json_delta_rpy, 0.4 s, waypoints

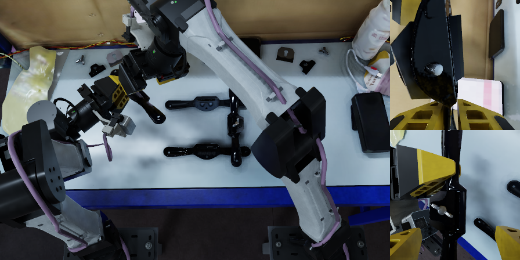R 310 130 185, -13 45 -88, 49 -75 -45, 66. L 335 187 135, 67 -75 -2, -20 -15 -97, 10. Camera -17 8 838, 33 3 -94, -1 -100 -4

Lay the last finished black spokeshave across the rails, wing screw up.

{"right": {"position": {"x": -6.4, "y": 16.1, "z": -6.4}, "rotation": {"roll": -1.6, "pitch": -4.1, "yaw": -2.0}}, "left": {"position": {"x": 0.0, "y": 0.0, "z": -0.2}, "grip": 0.00}}
